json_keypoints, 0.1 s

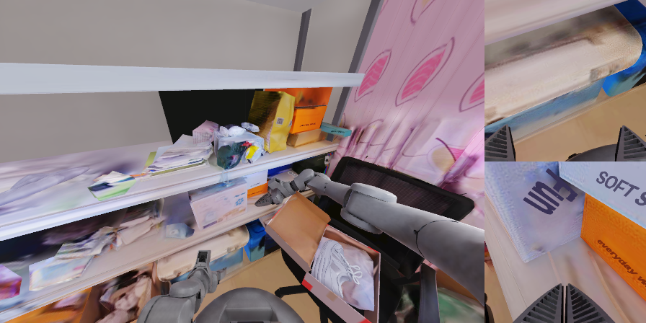R 625 -63 255, 12 73 -67, 99 -16 0, 3. L 328 169 153, 53 0 -85, -1 -100 0, 119. Base. Camera 42 26 891, 86 0 -50, 0 -100 0
{"right": {"points": [610.4, -150.9, 335.2, 613.5, -61.1, 254.8, 635.9, -64.8, 254.8]}, "left": {"points": [264.7, 169.4, 254.7, 327.5, 99.9, 152.5, 329.0, 238.5, 153.2]}, "base": [0.0, 0.0, 0.000]}

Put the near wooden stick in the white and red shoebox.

{"right": {"points": [610.5, -152.4, 335.1, 615.2, -63.1, 254.5, 634.9, -66.4, 254.5]}, "left": {"points": [264.9, 169.5, 254.7, 327.6, 99.9, 152.5, 329.1, 238.5, 153.1]}}
